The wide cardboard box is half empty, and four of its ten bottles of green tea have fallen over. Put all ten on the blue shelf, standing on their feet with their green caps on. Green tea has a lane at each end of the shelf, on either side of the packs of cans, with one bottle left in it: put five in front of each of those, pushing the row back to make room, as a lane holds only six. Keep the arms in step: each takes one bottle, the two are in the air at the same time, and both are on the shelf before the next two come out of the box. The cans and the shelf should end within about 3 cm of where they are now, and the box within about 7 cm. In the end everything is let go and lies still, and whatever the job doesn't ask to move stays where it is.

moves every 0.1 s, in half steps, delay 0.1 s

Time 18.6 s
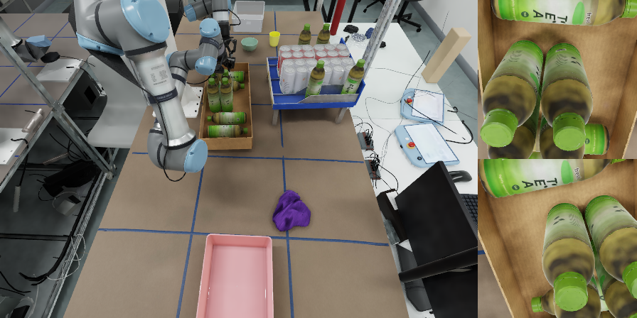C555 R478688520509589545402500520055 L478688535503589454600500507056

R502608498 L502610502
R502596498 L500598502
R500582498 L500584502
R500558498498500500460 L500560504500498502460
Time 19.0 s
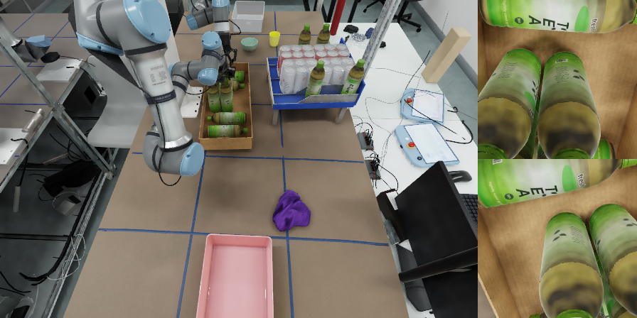C555 R478701520509589545402500520055 L478700535503589454600500507056

R500538500498500500460 L500538504500498502460
R500522500498500500460 L500522504500498500460
R502512500 L502512502
R500506500500500500460 L500508502502500500460
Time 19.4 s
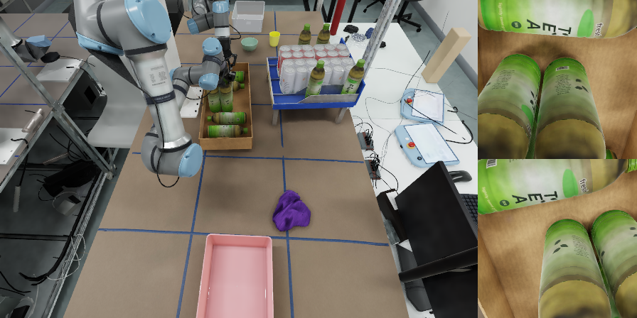C555 R478706520509589545402500520044 L478705535503589454600500507044

R502506498500500500460 L502508504502500500460
R500506498500500500460 L502508504502500500460
R500506498 L502508504
R500506498 L502508504
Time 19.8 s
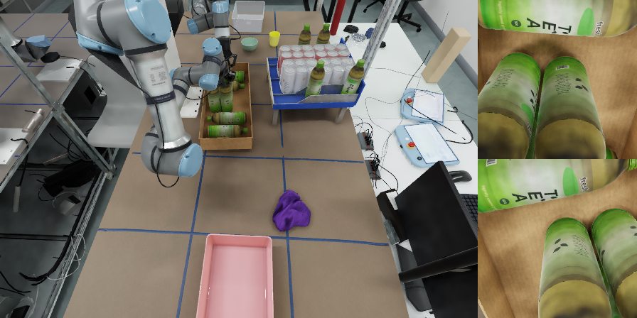C555 R478706520509589545402500520043 L478705535503589454600500507043

R500506498 L502508504
R500506498 L503508506
R502506498 L501508506
R502506498 L501508506
R502506498 L501508506
R502506498 L503508506
R502486496 L503488506
R504466496 L505468507
R507426491 L507426509
R511384493500502500490 L511384509
